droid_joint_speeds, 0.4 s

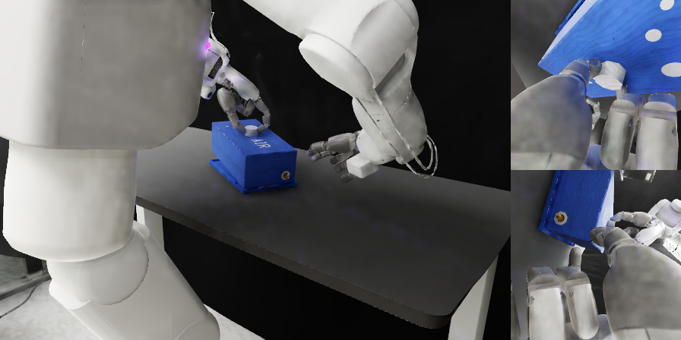R joints 34 -56 35 74 -73 27 25, 371 -197 91, -35 87 -35, -85 -14 50, 25, tips -41 -82 195, -38 -113 194, -19 -80 97, 0 -82 92, 20 -87 81. L joints 118 -13 -63 104 -66 -27 -15, 382 -3 122, -8 -20 -98, 90 -44 1, 30, tips -43 81 196, -42 120 197, -17 78 100, 1 80 93, 21 82 84. Camera -416 -699 347, 73 62 -30, 65 -76 0

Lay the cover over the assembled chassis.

[0.00, 0.00, 0.00, 0.00, 0.00, 0.00, 0.00, 0.72, 0.000, 0.000, 0.000, 0.000, 0.000, 0.000, 0.000, 0.000, 0.000, 0.000, 0.000, 0.000, 0.000, 0.000, 0.000, -0.05, -0.04, -0.01, -0.05, -0.01, -0.04, 0.08, 1.00, 0.000, 0.000, 0.000, 0.000, 0.000, 0.000, 0.000, 0.000, 0.000, 0.000, 0.000, 0.000, 0.000, 0.000, 0.000]
